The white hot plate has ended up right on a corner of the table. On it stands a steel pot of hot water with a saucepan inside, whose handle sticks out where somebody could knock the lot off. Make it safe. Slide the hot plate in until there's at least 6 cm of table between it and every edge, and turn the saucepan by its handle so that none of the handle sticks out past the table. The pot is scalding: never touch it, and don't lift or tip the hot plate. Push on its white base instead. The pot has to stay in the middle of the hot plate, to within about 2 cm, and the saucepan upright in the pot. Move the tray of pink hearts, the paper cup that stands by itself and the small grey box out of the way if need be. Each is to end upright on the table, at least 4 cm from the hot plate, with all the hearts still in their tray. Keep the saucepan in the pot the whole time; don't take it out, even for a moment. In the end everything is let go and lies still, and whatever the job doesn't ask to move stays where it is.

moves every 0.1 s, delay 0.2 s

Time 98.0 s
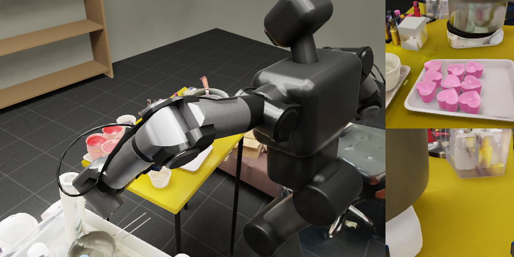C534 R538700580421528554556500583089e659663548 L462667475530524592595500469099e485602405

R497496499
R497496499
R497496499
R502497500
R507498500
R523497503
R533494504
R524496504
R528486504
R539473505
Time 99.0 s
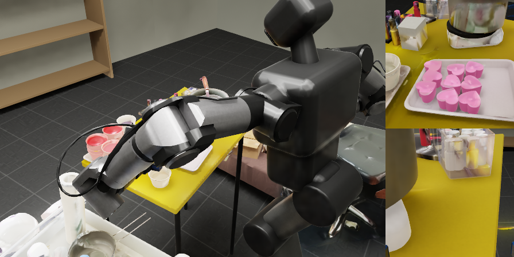C534 R547698580420528553556501583089e666654548 L462667475530524592595500469099e485602405

R545468506
R544469505
R533477504
R523487502
R512494501
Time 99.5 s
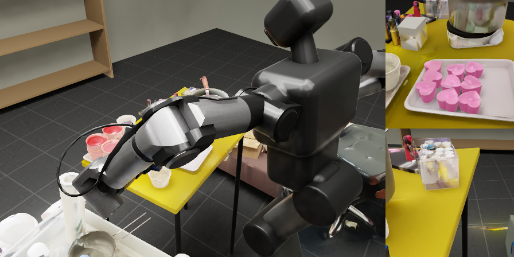C534 R565683583420527553556501583089e677634550 L462667475530524592595500469099e485602405

R505498501
hold
hold
hold
hold
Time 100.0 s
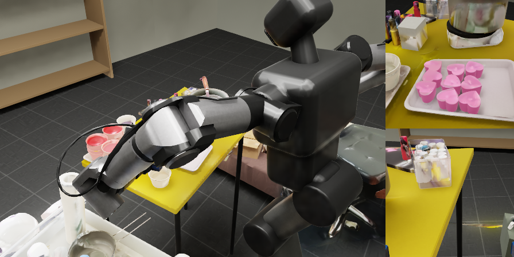C534 R568682583420528553556501583089e679626551 L462667475530524592595500469099e485602405

hold
hold
hold
hold
hold
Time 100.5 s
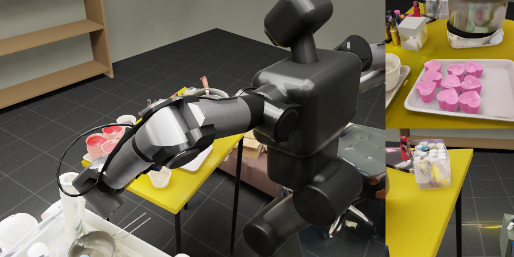C534 R568682583420528554556501583089e679626551 L462667475530524592595500469099e485602405

hold
hold
hold
hold
hold
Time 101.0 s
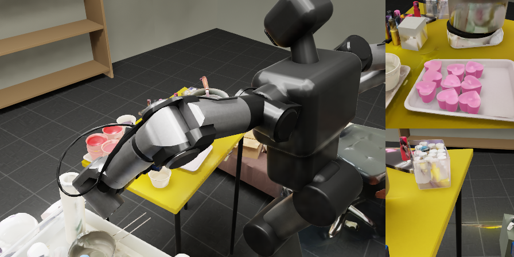C534 R568682583420528554556501583089e679626551 L462667475530524592595500469099e485602405

done
